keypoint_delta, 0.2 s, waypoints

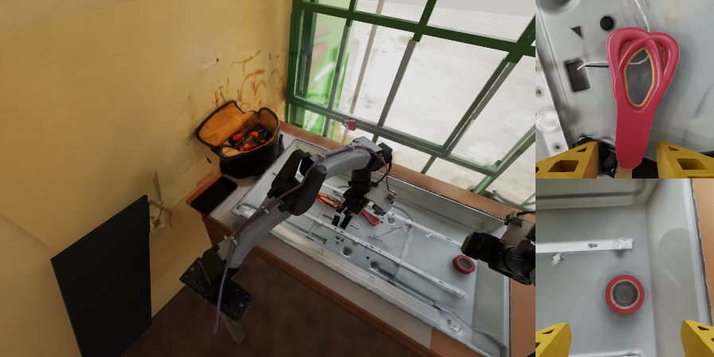R 545 581 266, 34 81 47, 82 -1 -57, 66. L 312 688 479, 22 96 -17, -71 4 -70, 33. Camera 722, 0 75 66, 100 0 0

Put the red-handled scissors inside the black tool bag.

R500500500496500503504500497 L493497509491503517482504504
